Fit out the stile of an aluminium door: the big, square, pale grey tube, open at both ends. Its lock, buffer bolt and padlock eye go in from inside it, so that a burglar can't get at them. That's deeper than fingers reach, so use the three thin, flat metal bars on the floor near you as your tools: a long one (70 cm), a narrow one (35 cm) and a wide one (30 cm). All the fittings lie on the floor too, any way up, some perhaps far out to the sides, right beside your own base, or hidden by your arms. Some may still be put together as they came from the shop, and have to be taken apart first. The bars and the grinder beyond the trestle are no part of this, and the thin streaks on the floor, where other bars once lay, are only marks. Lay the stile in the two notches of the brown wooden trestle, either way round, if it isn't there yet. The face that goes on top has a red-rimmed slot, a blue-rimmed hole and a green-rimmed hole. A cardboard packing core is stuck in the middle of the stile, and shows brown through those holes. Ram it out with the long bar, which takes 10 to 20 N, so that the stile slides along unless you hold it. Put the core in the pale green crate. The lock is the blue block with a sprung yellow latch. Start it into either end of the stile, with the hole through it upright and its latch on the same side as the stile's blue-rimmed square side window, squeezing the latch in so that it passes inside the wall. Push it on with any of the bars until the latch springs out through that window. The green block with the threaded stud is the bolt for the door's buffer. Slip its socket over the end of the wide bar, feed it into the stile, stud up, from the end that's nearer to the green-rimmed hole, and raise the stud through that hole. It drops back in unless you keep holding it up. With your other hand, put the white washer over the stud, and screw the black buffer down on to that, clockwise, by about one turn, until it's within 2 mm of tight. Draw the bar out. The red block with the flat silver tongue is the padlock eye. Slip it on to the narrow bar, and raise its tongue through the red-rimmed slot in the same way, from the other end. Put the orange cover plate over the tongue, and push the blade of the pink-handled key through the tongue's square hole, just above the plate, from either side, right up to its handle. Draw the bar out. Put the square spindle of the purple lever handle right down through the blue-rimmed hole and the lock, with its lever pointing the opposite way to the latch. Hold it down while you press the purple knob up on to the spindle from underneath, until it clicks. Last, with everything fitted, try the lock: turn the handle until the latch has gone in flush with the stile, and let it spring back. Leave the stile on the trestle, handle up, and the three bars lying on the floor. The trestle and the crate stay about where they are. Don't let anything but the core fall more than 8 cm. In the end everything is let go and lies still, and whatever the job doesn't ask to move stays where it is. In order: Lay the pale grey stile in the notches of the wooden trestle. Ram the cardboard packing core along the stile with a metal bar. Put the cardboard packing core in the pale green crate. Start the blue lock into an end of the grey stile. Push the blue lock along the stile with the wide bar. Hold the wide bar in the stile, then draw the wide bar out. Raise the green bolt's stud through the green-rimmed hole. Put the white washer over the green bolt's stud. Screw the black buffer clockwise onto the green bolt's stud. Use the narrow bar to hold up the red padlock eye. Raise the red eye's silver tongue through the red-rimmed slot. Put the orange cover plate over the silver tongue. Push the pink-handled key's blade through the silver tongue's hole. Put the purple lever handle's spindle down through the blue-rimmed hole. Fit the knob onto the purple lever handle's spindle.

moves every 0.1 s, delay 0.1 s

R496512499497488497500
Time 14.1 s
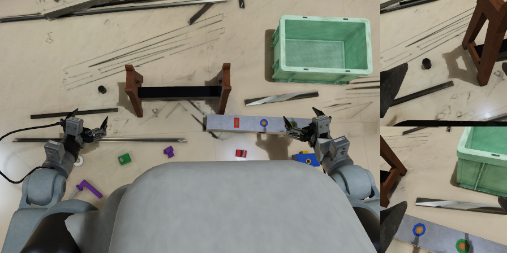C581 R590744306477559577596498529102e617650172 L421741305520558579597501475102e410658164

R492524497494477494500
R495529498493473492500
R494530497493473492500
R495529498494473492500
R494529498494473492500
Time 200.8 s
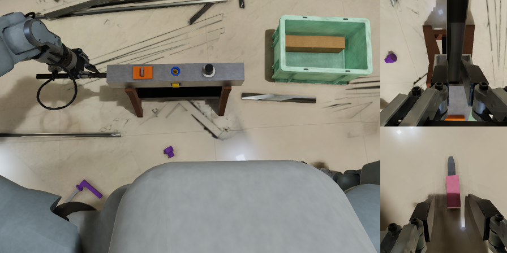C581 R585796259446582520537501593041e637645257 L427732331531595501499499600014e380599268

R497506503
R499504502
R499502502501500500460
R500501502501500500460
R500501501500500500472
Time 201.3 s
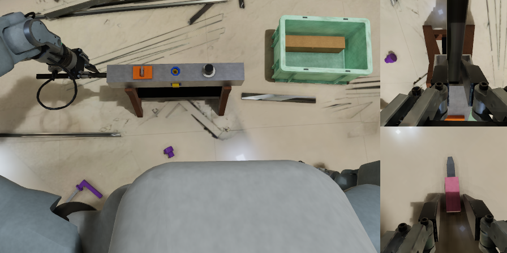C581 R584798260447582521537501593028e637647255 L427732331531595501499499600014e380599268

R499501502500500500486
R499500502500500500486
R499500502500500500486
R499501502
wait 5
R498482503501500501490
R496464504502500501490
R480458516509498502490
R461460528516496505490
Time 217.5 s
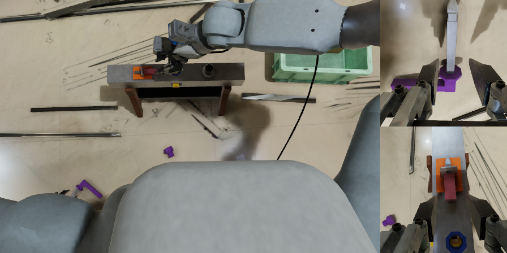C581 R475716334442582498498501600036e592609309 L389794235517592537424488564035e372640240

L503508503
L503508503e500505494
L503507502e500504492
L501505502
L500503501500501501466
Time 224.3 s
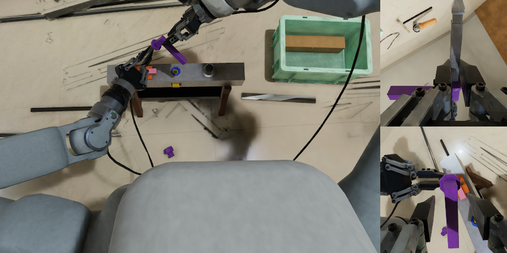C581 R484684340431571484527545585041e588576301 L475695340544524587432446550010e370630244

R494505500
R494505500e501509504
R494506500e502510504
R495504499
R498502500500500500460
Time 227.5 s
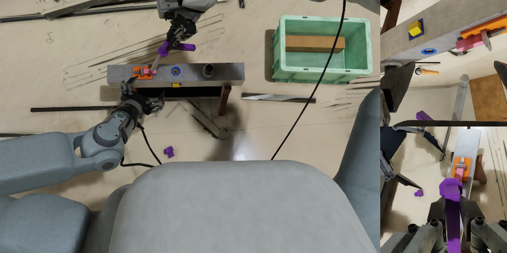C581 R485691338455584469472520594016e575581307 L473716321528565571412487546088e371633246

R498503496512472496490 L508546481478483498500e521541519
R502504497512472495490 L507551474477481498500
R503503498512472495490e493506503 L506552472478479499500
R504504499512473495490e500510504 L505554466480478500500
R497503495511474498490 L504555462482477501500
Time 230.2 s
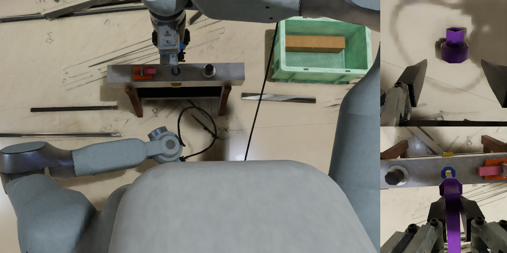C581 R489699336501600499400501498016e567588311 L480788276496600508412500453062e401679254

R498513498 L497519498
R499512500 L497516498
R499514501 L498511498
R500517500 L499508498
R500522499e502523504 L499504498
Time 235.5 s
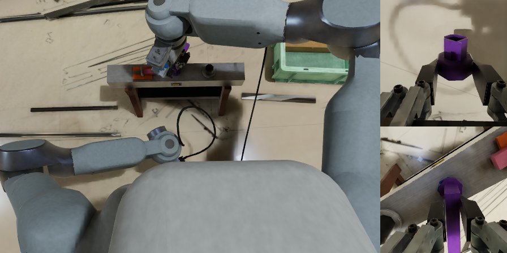C581 R489723336501600500413501548016e571618315 L480788276496600507412500453036e401678255

R500502498500517500490
R500502499500517500490
R500502499500510500490
hold
hold
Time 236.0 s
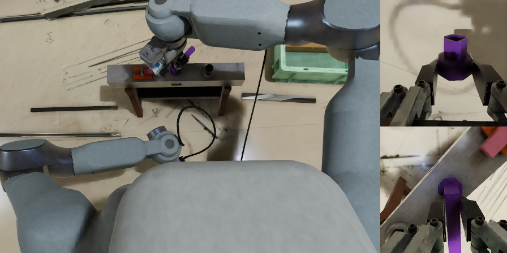C581 R489723336502600500427501568016e572620314 L480788276496600507412500453036e400677255

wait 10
R499502499499488501490 L503496510500492491490
R499502499499477501490 L505492520501483482490
R500502499500473500490 L500489526501480480490
R499501499500473499490 L503489522500481480490
R499501499500473499490 L504489523501481480490
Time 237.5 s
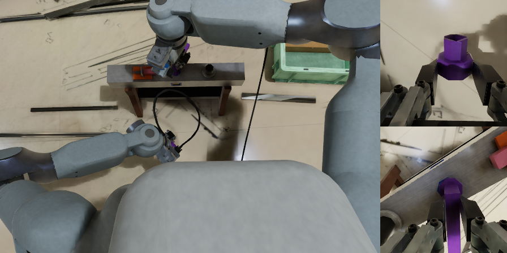C581 R489723336501600500409501542016e572618315 L482785284519598510428521434036e392672248

R500502499500473500490 L503490523501481480490
R500502499500473500490 L501492522501481480490
R500502498500473499490 L500492523500480480490
R500502499500474499490 L500493521500480480490
R500502499500476500490 L500493523501481480490
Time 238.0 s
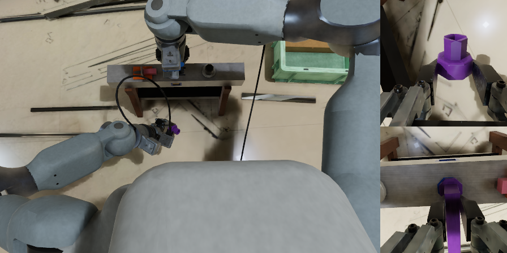C581 R488723336501600500400501493016e570616315 L486778297549583526469545416036e385667236

R501502499500480500490e502505500 L500494521500481480490
R501502499500482500490e502508500 L499494522500481481490e505509477
R500502498500486500490 L501493521500481480490e509513477
R501502498500489500490 L502493521500480479490
R501502499499493499490 L501494521500481480490
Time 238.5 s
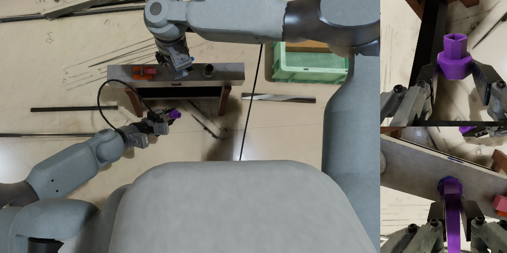C581 R488723336500600501408501461016e570616315 L487772311564559549518550415036e387671226

R501502499499496499490 L503494521500481480490
R501501499 L502494522500481480490
R501501498 L502494521500481480490
R501502499e502505500 L502494521500481480490
R501502499e502505500 L503493521500481479490
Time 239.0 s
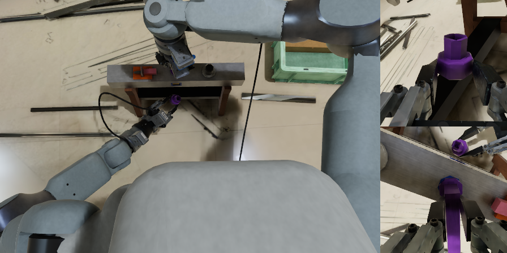C581 R488723336501600501410501456016e570616315 L489766323560533573563536431036e397681220

R500501498 L502494520500481480490
R501501498 L502495519500482482490
R501501499 L502496516500485484490
R501501499 L502496514500488486490e531516489
R501501498 L500497511500490490490e526512490
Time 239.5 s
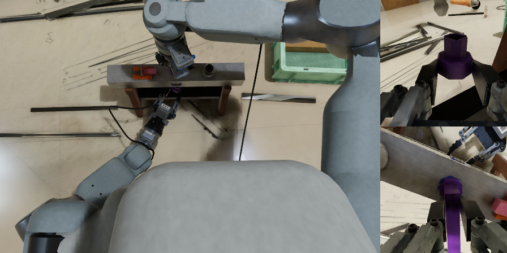C581 R488723336501600501410501456016e570617315 L490762334543513589589511455036e412691216

R501501498 L499498508500491491490
R501502499 L499499505500494494490
R500502499 L500500503500497497490
R501501498 L499499502
R501501498
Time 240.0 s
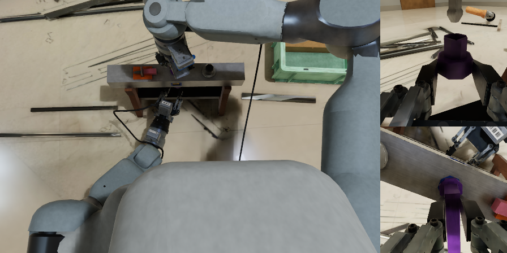C581 R488723336501600501410501456016e570617315 L490761337535509593594501465036e421695214

R501501499
R501501499
R501502498
R501502498
R501501499
R501501499
R501501498
R500501498
R501501499
R501501499
R501501499
R501501499 L499496498
R501502498 L498492497
R501501499 L498490496
R500501499 L498489497
R500501499 L500488498e499498489
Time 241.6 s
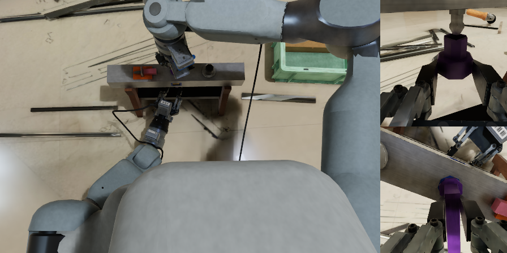C581 R488723336501600501410501456016e570617315 L490757337534508594594500466036e419694213

R501501499 L500488499e500498489
R501501499 L499493499
R501501499 L499497499
R501501499
R501501499
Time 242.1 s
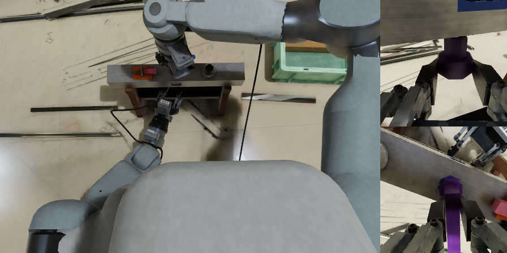C581 R488723336501600501410501456016e570617315 L490754337534508594594500466036e419693210

R500501499
R500501499
R501501499
R501501499
R500501499
R501501499
R501501499
R501501499
R501501499
R501501499 L500496500
L500492500
L500489501
L500490501
L501495501e502500495
L501495501e504501496
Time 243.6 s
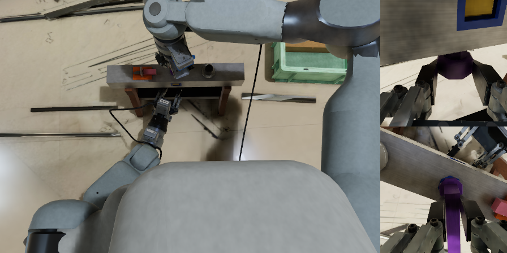C581 R488723336501600500410501456016e570617315 L489751336534509593594501465036e417692208

L501495502
L501495502
L501495502
L502495502
L502495502
L501495502
L501495502
L502495502
L502495502
L501495502
L501495502
L502498502
L502501502
L501501502501499499527
L501500502500499500527
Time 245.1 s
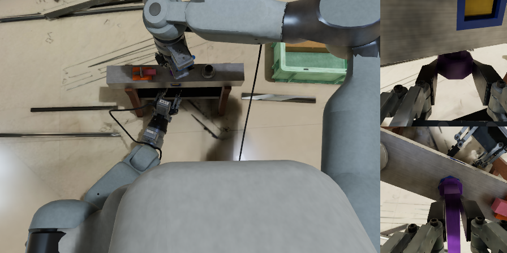C581 R488723336501600500410501455016e570617315 L489751336534508594594501466037e418693207

L502500502500500500524
L503500501500500500508
L503501501
L503501501
L503501500
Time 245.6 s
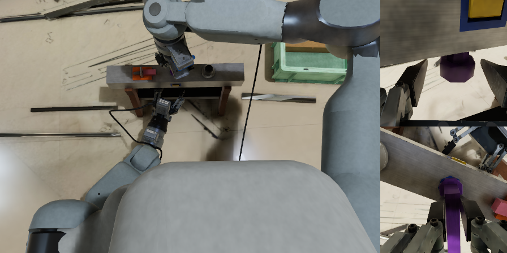C581 R488723336501600500410501455016e570617315 L489751336533508594594501467061e418692207

L503501500
R501501501500506500490 L498502487
R501501501500512500490 L492504473498501500500
R502501501500509500490 L494506477497501501500
R502501501500510500490 L496503482493500503500e491490482
R502501500500514500490 L496500482489500504500e486485480
R501501500500509500490 L497498486492500502500
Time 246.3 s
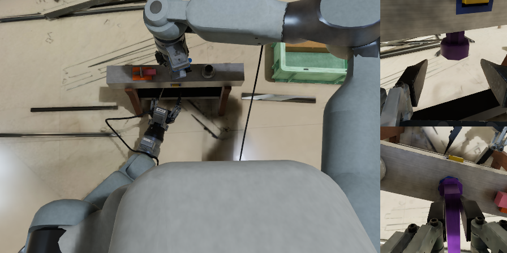C581 R488723336501600500405501469016e570618315 L486753328533514593594501467061e415689201

R501501501500508500490 L499497488493501502500
R501501501500510500490 L498500487491500503500
R501501501500509500490 L497499487491500503500
R501501500500509500490 L500498489493501502500
R501501500500508500490 L499498492495501502500
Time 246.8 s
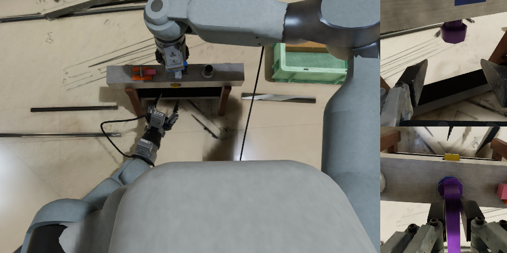C581 R488723336501600500401501487016e571618315 L483753321532532589594500467061e408683195

R501501500500507500490 L500500492495500502500
R501501500500507500490 L500500492495500502500
R501501500500505500490 L501500495496500501500
L500500497
Re498495501 L500501496497500501500
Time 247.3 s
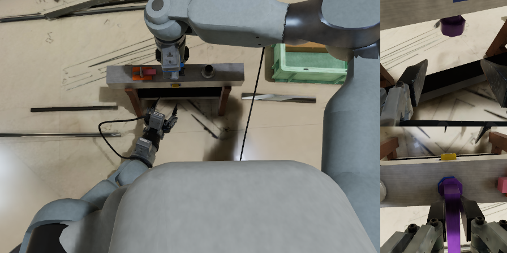C581 R488723336501600500400501498016e571619315 L482753318531539587594501466061e405680194

R502501500500508500490e499496500 L500502496497500501500
R502501500500515499490 L502500498
R501501500500518499490 L501501499
R501501500500518500490 L501502499
R501501501500518500490 L501502499
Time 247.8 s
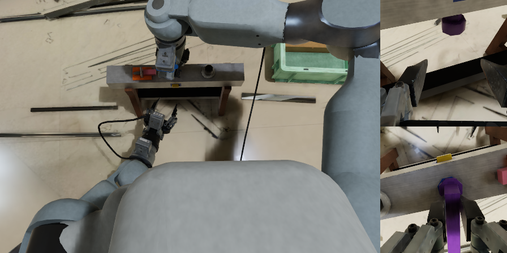C581 R488723336501600500401501516016e571618315 L482752317530541586594500467061e404679193

R501501501500518500490 L501502499
R501501501500518500490 L501502499
R501501501500518500490 L501502499
R501501501500519500490 L501502499
R501501501500519500490 L501501499
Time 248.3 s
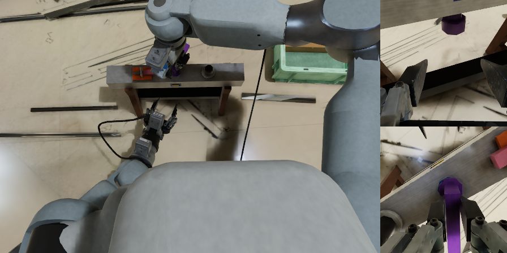C581 R489723336501600500412501547016e572620314 L482753317530542586594501467061e404679193

R501501501500518500490e501498500
R501501501500518500490e500497500
R501501501501510500490
hold
hold
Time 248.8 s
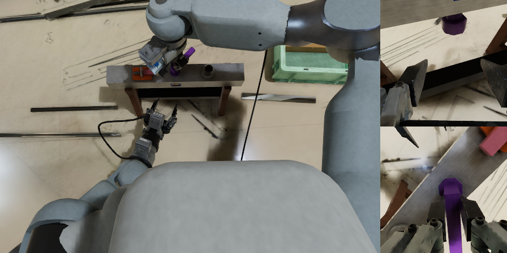C581 R489723335501600499429501570016e572621314 L482753317530542586594501467061e404679193

R500501502
R500501502
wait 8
R500501502500501500514
R500501502500501500507
R500501502500500500505
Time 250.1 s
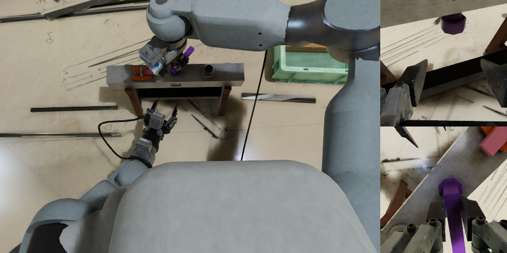C581 R489724336501600499429501571021e572621314 L482753316530542586594500467061e404679193

hold
hold
hold
R499499501501501500509
R499499501501501500509
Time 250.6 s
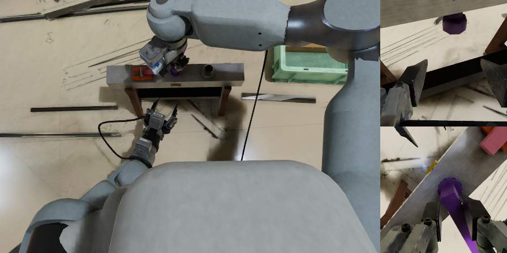C581 R489724336501600499429501571025e572621314 L482753316530542586594500467061e404679193

R499499500500500500507
R499498501
R499498501
R498498501
R498498501
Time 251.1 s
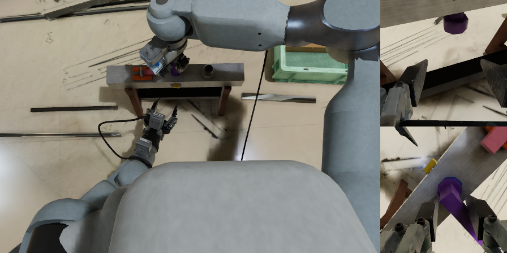C581 R490724336502600499430502571033e572621314 L482753316530542586594500467061e404679193

R498498501500500501525
R498498500500500501525
R498497500500500500517
R498497501501500500505
R498497501
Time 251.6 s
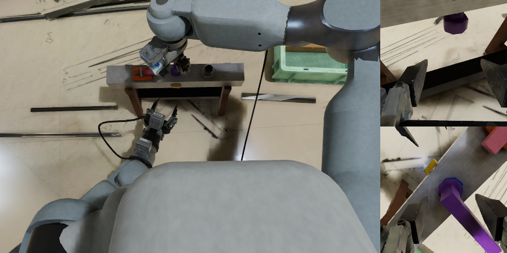C581 R490725336502600499429502571057e572621314 L482753316530542586594500467061e404679193

R498497501
R498497502
R498497503
R498497503
R498497502
R498497502
R498497503
R498497503
R498497502
R498497502
R498497503
R498497503
R498497502
R498497502
R498497503
R498480503501500501505
R498464502501500501505
R497454503
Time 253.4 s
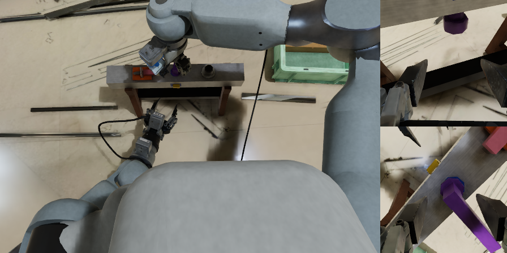C581 R490723335502600499429503571059e572620314 L482753316530542586594500467061e404679193

R497454503
R497454503e500463498
R497454503e499459497
R499471506
R498489503
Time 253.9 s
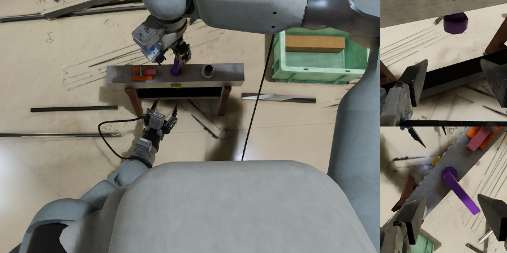C581 R490701336501600499430501571062e574605314 L482753316530542586594500467061e404679193

R498498499
R498498499
R498498500
R498497500
R498497500
R498497500
R498498500
R498498500
R498498500
R498498500
R498498500
R498498500
R499498500
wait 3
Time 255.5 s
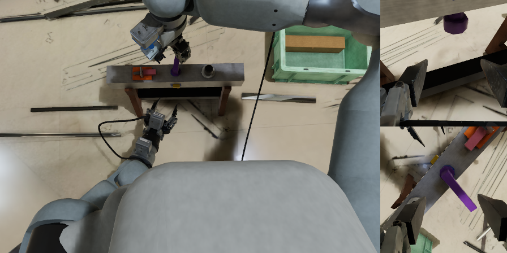C581 R489699336501600500429501571062e574603313 L482753316530542586594500467061e404679193

hold
hold
hold
hold
hold
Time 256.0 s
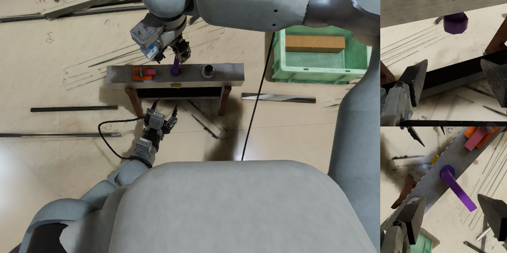C581 R489699336501600500429501571062e574603313 L482753316530542586594500467061e404679193

done
